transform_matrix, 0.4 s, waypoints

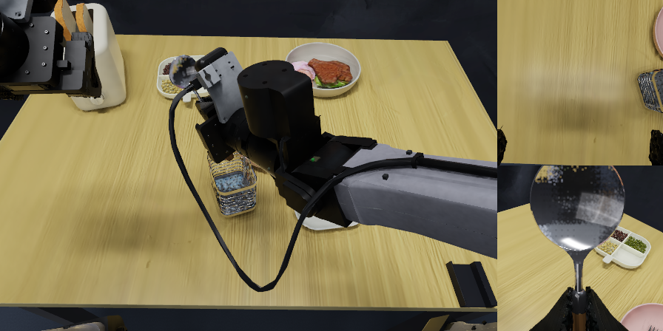R 336 99 223, 73 62 -30, 67 -74 9, 10. L 272 261 311, 44 0 -90, 4 -100 1, 94. Camera -23 28 572, 58 1 -81, 1 -100 0
right matrix: 0.163 0.667 0.727 0.336 0.269 -0.739 0.618 0.099 0.949 0.095 -0.300 0.223; gripper: 0.010
left matrix: 0.897 0.035 0.440 0.272 0.038 -0.999 0.002 0.261 0.440 0.015 -0.898 0.311; gripper: 0.094

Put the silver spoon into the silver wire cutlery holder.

right matrix: 0.177 0.668 0.723 0.333 0.281 -0.738 0.613 0.094 0.943 0.094 -0.318 0.149; gripper: 0.000
